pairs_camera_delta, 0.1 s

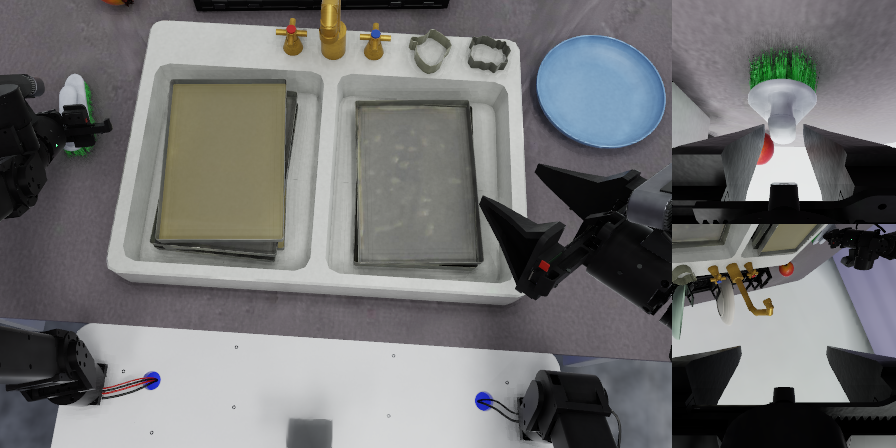R 166 -29 517, -66 -55 51, -74 37 -57, 88. L -403 -163 854, -8 -50 86, -100 9 -4, 35. Camera 816, 1 -31 -95

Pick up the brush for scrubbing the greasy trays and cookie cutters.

L: position x=-1 y=+1 z=+3 rotation rx=+0.5 ry=-0.2 rz=-0.5 grip=-1
